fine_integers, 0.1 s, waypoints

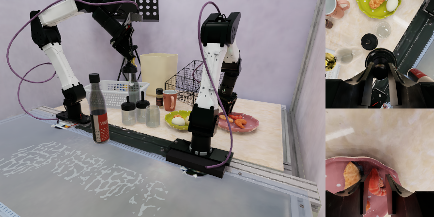R 377 -308 40, 29 21 -93, 94 -22 24, 24. L 96 40 303, 36 -61 -70, -86 -50 -1, 20. Camera -565 -474 383, 82 45 -34, 48 -87 0
37701,-30768,3951,23717,19496,5719,2431,9594,4037,30276,22470,-12963,9426,2032

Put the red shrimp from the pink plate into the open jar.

37568,-30622,2991,23479,19803,5778,2403,9652,3966,30361,22467,-12923,9445,0
